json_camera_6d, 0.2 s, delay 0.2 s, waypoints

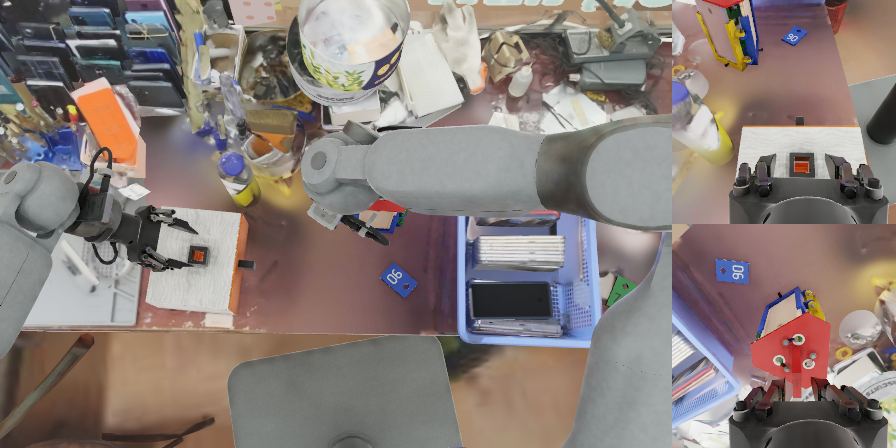R 70 -81 1054, 21 -7 97, -83 -54 15, 31. L -248 42 1108, 57 26 78, -10 96 -25, 57. Camera 1228, 0 -25 -97
{"right": {"position": [0.070, -0.081, 1.054], "rotation": [-0.516, 0.839, 0.170, -0.829, -0.540, 0.146], "gripper": 0.031}, "left": {"position": [-0.248, 0.042, 1.108], "rotation": [0.815, -0.068, -0.576, -0.096, 0.964, -0.249], "gripper": 0.057}}

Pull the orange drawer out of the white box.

{"right": {"position": [0.059, -0.084, 1.023], "rotation": [-0.515, 0.840, 0.170, -0.831, -0.538, 0.142], "gripper": 0.032}, "left": {"position": [-0.248, 0.042, 1.108], "rotation": [0.813, -0.068, -0.578, -0.096, 0.964, -0.249], "gripper": 0.056}}
